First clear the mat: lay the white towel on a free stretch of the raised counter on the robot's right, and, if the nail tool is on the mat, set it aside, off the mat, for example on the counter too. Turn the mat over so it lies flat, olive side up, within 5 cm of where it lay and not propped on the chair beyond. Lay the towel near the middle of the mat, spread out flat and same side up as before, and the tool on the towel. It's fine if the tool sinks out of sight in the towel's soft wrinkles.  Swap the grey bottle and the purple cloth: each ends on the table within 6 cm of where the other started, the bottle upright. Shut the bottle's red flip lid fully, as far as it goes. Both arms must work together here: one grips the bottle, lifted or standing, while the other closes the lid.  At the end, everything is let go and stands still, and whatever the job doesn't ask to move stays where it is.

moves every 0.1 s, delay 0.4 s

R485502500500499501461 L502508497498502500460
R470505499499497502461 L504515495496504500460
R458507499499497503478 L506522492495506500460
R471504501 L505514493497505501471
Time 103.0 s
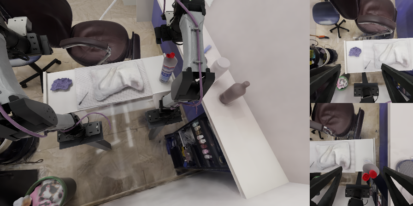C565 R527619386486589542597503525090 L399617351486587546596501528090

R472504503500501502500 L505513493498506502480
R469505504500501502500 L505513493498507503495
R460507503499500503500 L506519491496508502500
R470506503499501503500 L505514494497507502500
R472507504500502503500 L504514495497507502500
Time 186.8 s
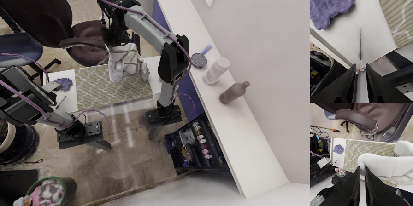C565 R456634382459590518586531540009 L387681321498600501594502467022

R475536504497506491493
R474537503497506491493
R476536503498506491493
R476538502499505490493
R476539501500505490493
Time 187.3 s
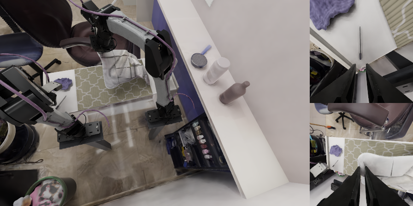C565 R443645381467593515589526537009 L387681321498600501594502467022

R479538501500505490493
R480540500500505490493 L500507501
R481541500500505489493 L499514501
R482540500500505489493 L499520501500499500500
R483543499500504489493 L501523499
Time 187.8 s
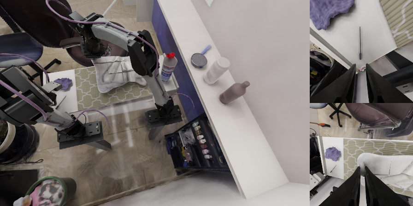C565 R431658380474596514592520534009 L387681321498600501594502467022

R486544497500504489493 L502522499
R489543497499504489493 L501519500
R496534498499504490493 L501514500
R499531498499504491493 L501512499
R503528497500503492493 L501511499
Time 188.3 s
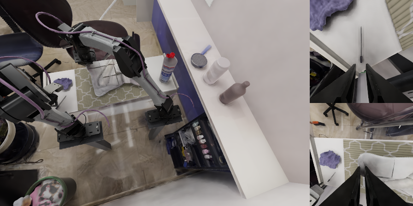C565 R420671379480597515593514533009 L386686321498600501594502467022

R502528498500503493493 L503511498
R502529497500502493493 L504511497
R501528499500502494493 L504509497
R500526500500502495493 L504509497
R501523500500502495493 L504509497
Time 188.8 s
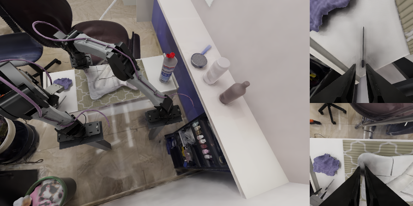C565 R415678378484598514594511531009 L385689322497600502594504467022

R501522500500502496493 L505509496
R501522500500502496493 L505509496
R501522500500502495493 L505508496
R503521500500502495493 L505507496
R504520499500502494493 L505506496
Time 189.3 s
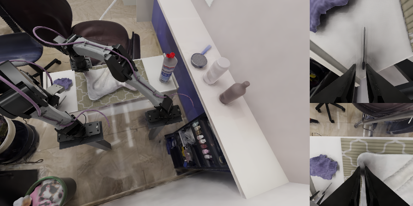C565 R414683377485598514594510531009 L385691322497600503594504467022

R507517499500502494493 L505506496
R507516499500502494493 L504505496
R507516500500501494493 L502503498
R508516500500502494493
R508515500500501495493
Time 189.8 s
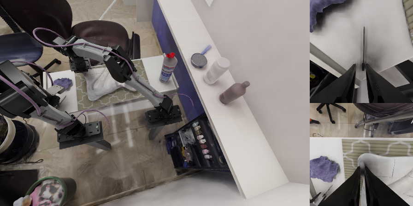C565 R412684377484598514594511531009 L386692322497600502594503467022

R507510499500501496493
R506505499500501497493
R505504499
R505504499
R504504499
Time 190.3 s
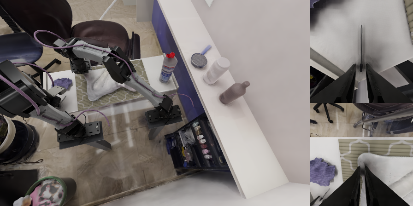C565 R413687378486598515595509530009 L386693321498600502595502468022

R503504499
R502503499
R502502499
hold
hold
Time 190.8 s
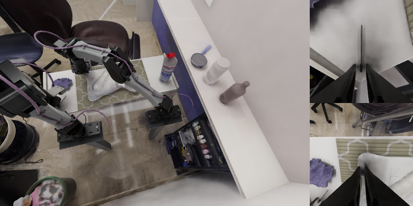C565 R413688377488598515595507529009 L386693321498600502595502468022

R498497501
R498497501
R498497501
R498497501
R498497501
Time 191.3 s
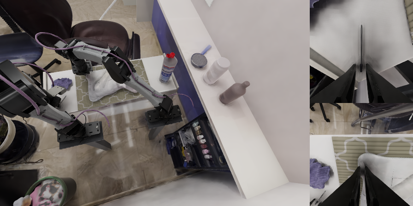C565 R414689377489598514596506529009 L386693321498600502595502468022

R498497501
R499482500501499504540 L501500500500500500478
R500467500503499507540 L500500500500500500478
R502453499504499509540 L501500500500500500492
R498449501505500511540 L500500500500500500495
R504450498502495512538 L500500500500500500495
R516459493499491510520 L500500500500500500495
R528467486496487507500
R530470485494485509500
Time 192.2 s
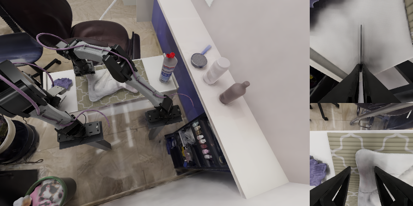C565 R417685376489598515596506529070 L386693321498600502595502468006

R529471488494484512500
R530473488494483513500
R517476492496486512500
R516478490496485513500 L501489500
R519480488496485514500 L501477500
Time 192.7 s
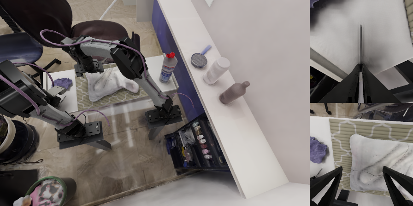C565 R431677369486599506591510539089 L386693321498600502595502468006

R530481483494484513500 L500466500
R521479489496487513500 L497468503
R518478490497487515500 L504470506501497501495
R521481488497487516500 L514474506500495500495
R531483483496486516500 L519471509500493500495
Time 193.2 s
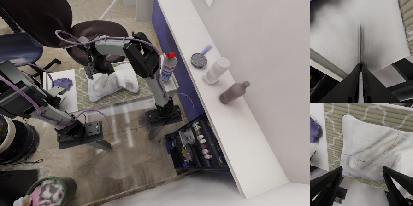C565 R445675364481598495584519551089 L387689320499600501595501468006

R521482488497488514500 L513474510500494501495
R519481489498489516500 L519481513500489501495
R522483487498489517500 L528487517500485500495
R534486483497489517500 L537489521501482501495
R524484487499491516500 L527490516501483501495
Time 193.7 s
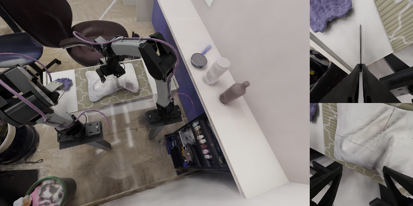C565 R458672359473595487576530558089 L391680323498600501596502472006

R520483488500491518500 L527491516502481501495
R523485486501492519500 L529492517501479501495
R532487484500493520500 L536491523502479501495
R523486488501494517500 L527491519502482501495
R520485489503496518500 L526490521503480501495
